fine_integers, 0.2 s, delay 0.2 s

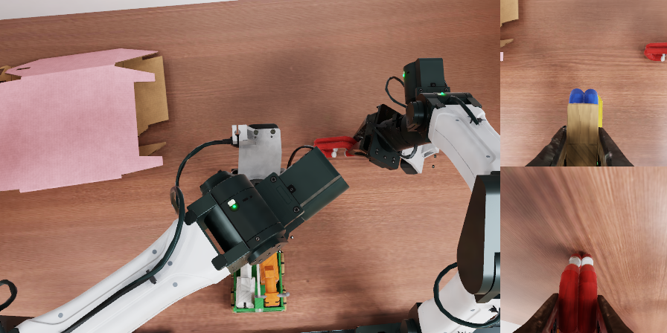R 356 -193 76, 18 44 -88, -93 36 -1, 23. L 240 10 266, 55 1 -84, -3 -100 -3, 16. Camera 38 20 909, 33 -1 -94, -7 -100 -1
35562,-19308,7603,-15346,22222,3788,2313,23967,970,26639,-29923,523,-8871,1586

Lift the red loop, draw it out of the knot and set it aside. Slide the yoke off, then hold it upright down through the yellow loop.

35136,-19608,5947,-15396,22331,3779,1960,23975,982,26567,-29891,520,-8894,44
